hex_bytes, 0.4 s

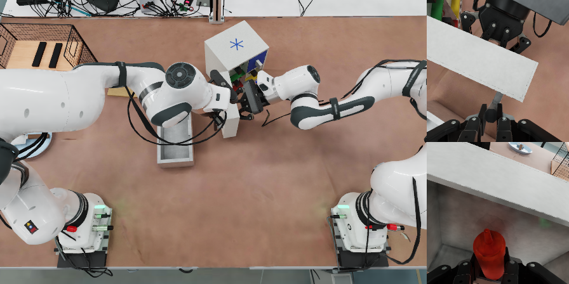R 63 936 480, -79 62 -6, -33 -33 89, 34. L 5 838 410, 24 96 17, 57 -1 -82, 17. Camera 1044, 0 94 34, 100 0 0

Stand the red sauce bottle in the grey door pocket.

8037FB800800800800FFF800800800800800800FFF
